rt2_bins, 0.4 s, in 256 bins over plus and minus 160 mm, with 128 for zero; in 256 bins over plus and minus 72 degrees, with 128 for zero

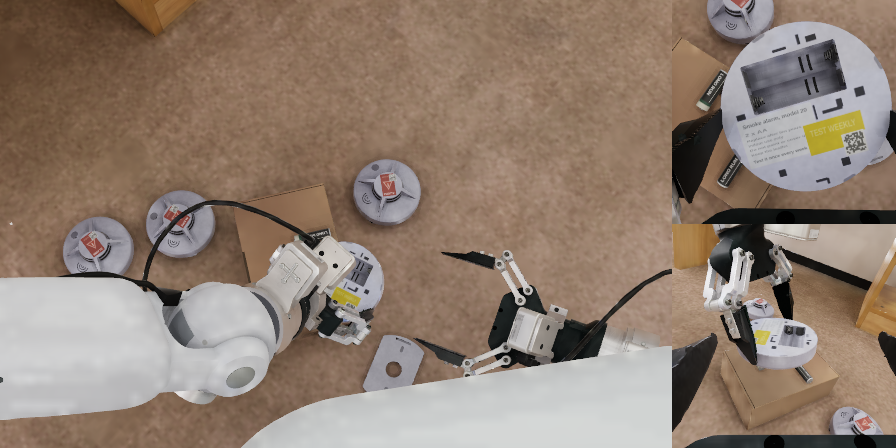R 295 -97 251, 52 84 -18, 84 -47 26, 97. L 341 -10 170, 28 -43 -86, -81 -58 2, 97. Camera 102 37 1192, 30 -5 -95, -16 -99 0

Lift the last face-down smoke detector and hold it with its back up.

0 143 154 117 128 128 129 0 144 157 139 122 127 136 110
